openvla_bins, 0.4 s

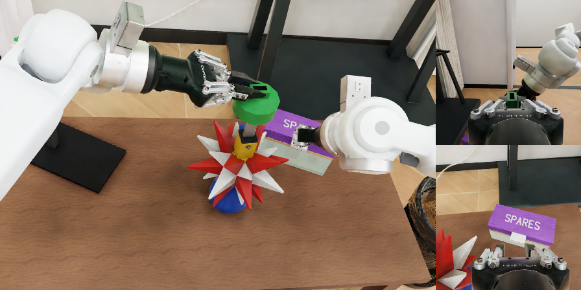R 176 -10 941, -13 3 99, 99 9 13, 36. L 64 -87 730, 90 11 42, 17 81 -57, 18. Camera 1130, 16 -60 -79

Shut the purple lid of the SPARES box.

128 128 128 128 128 128 91 129 133 136 127 128 128 0
